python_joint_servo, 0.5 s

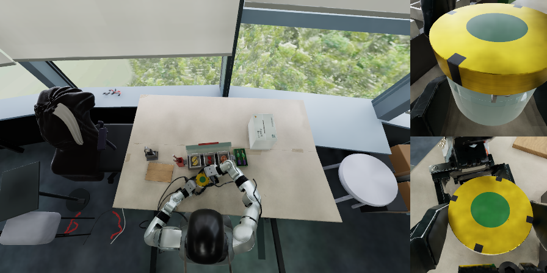R joints -67 -31 56 33 33 -5 74, 268 28 67, -35 78 -52, 91 41 -1, 73. L joints -5 38 -25 -14 -25 7 -19, 265 34 22, 60 -76 -25, -78 -62 1, 68. Camera 62 0 1050, 43 2 -90, 3 -100 -1
right.servo_j([-1.168, -0.539, 0.986, 0.580, 0.583, -0.081, 1.298])
right.gripper.move(0.073)
left.servo_j([-0.083, 0.668, -0.430, -0.245, -0.434, 0.127, -0.333])
left.gripper.move(0.068)

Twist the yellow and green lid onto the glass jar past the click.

right.servo_j([-1.141, -0.505, 0.995, 0.644, 0.557, -0.136, 1.290])
right.gripper.move(0.062)
left.gripper.move(0.056)
